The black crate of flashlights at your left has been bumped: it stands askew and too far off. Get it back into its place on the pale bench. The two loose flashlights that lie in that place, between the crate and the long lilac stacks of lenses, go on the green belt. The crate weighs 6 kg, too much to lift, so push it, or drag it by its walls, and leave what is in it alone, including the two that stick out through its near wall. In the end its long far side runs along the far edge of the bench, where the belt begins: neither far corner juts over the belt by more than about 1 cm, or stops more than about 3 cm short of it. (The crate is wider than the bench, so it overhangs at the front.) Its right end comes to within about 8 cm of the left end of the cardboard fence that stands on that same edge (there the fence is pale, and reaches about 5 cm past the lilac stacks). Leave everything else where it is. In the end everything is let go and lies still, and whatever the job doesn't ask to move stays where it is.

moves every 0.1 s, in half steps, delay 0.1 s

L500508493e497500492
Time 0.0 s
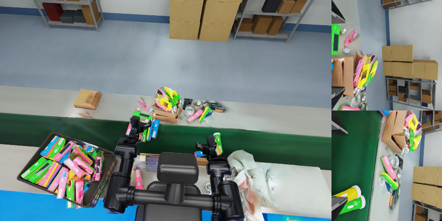C555 R578806395495558581600499507107e580773269 L468774428523526594597501476107e443773295

L496532473494496499500e492502474
L495564443486492500500e481500447
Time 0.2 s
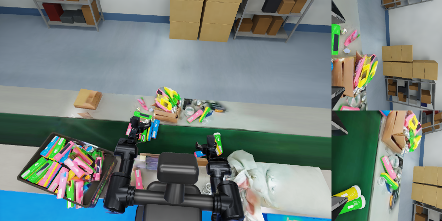C555 R578806395495558581600499507107e580773269 L468775427523526594597500477107e443773294

L494592410478490500500e473498421
L495612378473488499500e468490399
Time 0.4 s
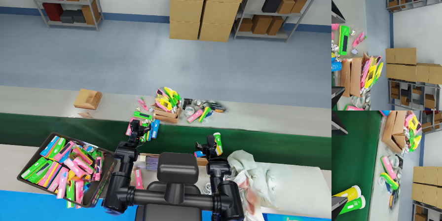C555 R578806395495558581600499507107e580773269 L467782421519531593598498481107e441773288

L494624349466484499500e462480383
L496626326461484500500e459466378
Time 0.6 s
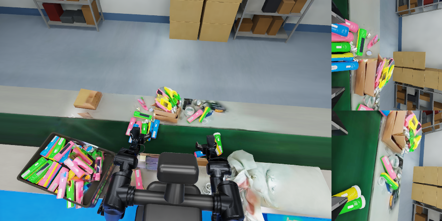C555 R578806395495558581600499507107e580773269 L466793408514541590599496487107e437772278

L497620306458486502500e457454377
L498608291453486503500e457440379
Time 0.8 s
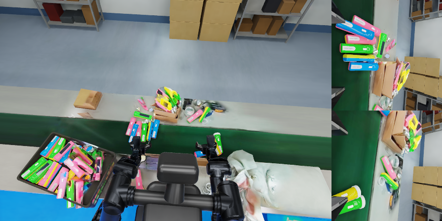C555 R578806395495558581600499507107e580773269 L465805391508553585600495494107e433769266

L499588285453486503500e459432390
L500568290455488504500e463426402
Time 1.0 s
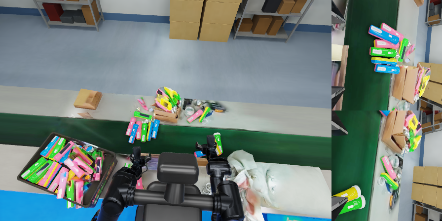C555 R578806395495558581600499507107e580773269 L464815370502566575600495501107e429763255

L501548306456490503500e467428419
L502530335463494503500e472434437
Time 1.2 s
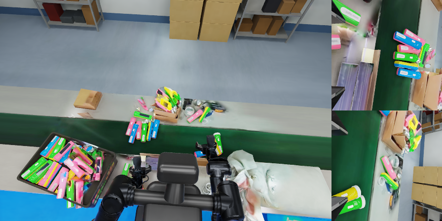C555 R578806395495558581600499507107e580773269 L464822349498577564600497507107e426756245

L500516375473496504500e480448456
L501506422482498502500e488468475
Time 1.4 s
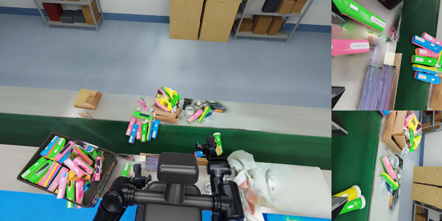C555 R578806395495558581600499507107e580773269 L464824334495584554600499509107e423750240

L502502467493500500500e496488491
L501500494
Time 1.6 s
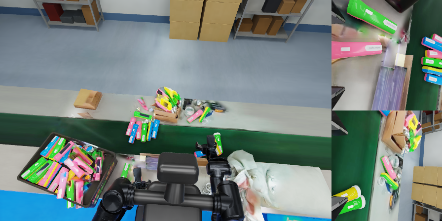C555 R578806395495558581600499507107e580773269 L464825328495586550599500510107e422747237

hold
hold
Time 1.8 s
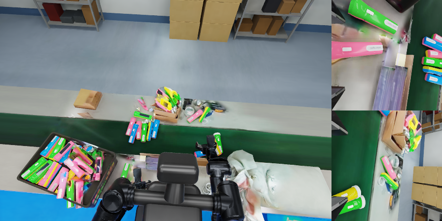C555 R578806395495558581600499507107e580773269 L464825328495586550599500510107e422747237

hold
L499512503499498498500e501506504
L492540513499494498500e504518517
L482572524500490500500e506532530
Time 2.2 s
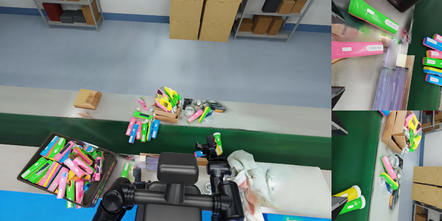C555 R578806395495558581600499507107e580773269 L464827328495587550599500511107e422748238

L479586529500488500500e507538539
L477578527498490501500e507536539
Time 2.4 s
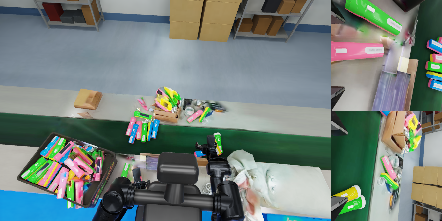C555 R578806395495558581600499507107e580773269 L461835331493587549599500515107e423751241

L483552521499492503500e505524528
L493522512e502512513
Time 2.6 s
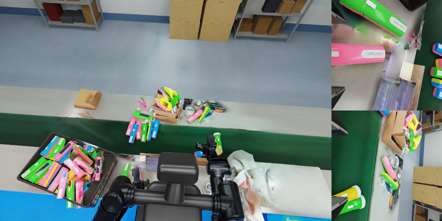C555 R578806395495558581600499507107e580773269 L459842333490587549598500519107e423754244

L502506503
hold
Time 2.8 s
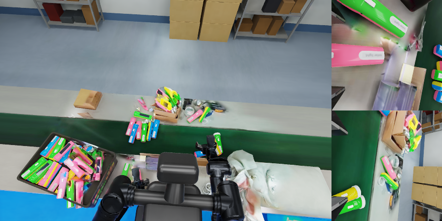C555 R578806395495558581600499507107e580773269 L459843334489587549598501520107e423755246

hold
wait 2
L500500500500500500460
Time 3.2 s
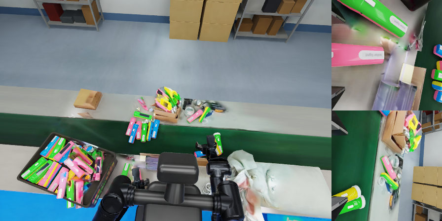C555 R578806395495558581600499507107e580773269 L459843334489587549598501520107e423755246

L500500500502500499460
L500500500501500497460
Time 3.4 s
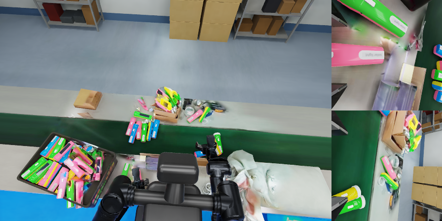C555 R578806395495558581600499507107e580773269 L459843334490587549598501520089e423755246

L499500498499502498460
L497500499500500500460
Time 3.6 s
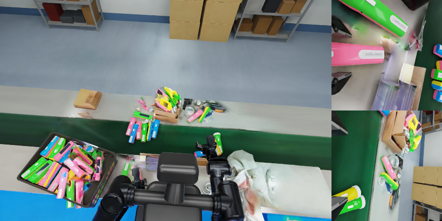C555 R578806395495558581600499507107e580773269 L459844334490587549598500520061e423755246

L498500501500500500460
L500500500500500500460
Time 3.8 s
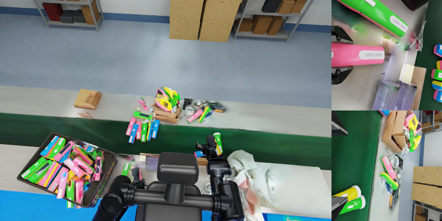C555 R578806395495558581600499507107e580773269 L459843334490587549598500519043e423755246

L500498500500500500460
L503454505500500500460
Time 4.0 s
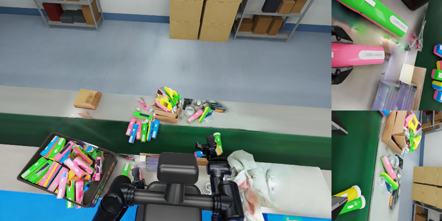C555 R578806395495558581600499507107e580773269 L459843334490587549598500519043e423754246

L504410509
L516394535
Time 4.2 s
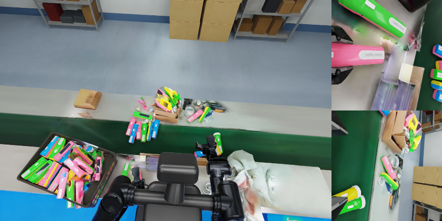C555 R578806395495558581600499507107e580773269 L459838334490587548598500520043e422754245

L528400551
L522436543
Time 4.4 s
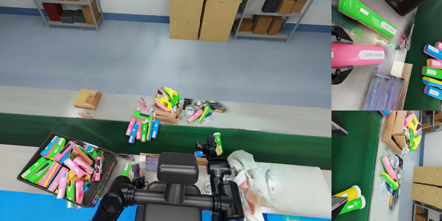C555 R578806395495558581600499507107e580773269 L461828336490588547598501519043e422754246

L507474524
hold
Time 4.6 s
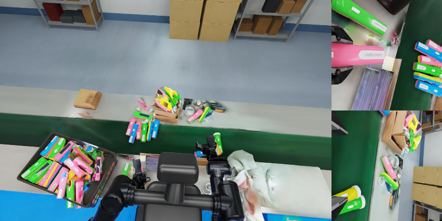C555 R578806395495558581600499507107e580773269 L463823340490587549598500519043e423756248

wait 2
L521500524500506500490
L540498548500514500490
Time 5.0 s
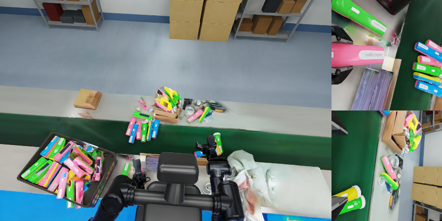C555 R578806395495558581600499507107e580773269 L463823341490587548598501519043e423757249

L543494553502514499490
L541494554503514501490
